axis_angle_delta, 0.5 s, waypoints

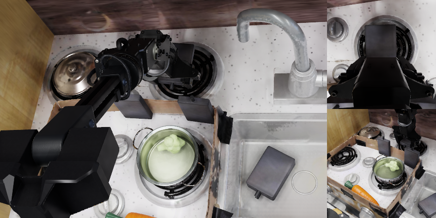R 375 8 52, 29 3 -96, -14 -99 -7, 48. Camera 9 -191 705, 41 28 -87, 9 -96 -26

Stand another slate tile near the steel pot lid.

position: 0.2 5.6 4.3; rotation: 0.58 -0.27 -0.77 34.3; gripper: 4.1
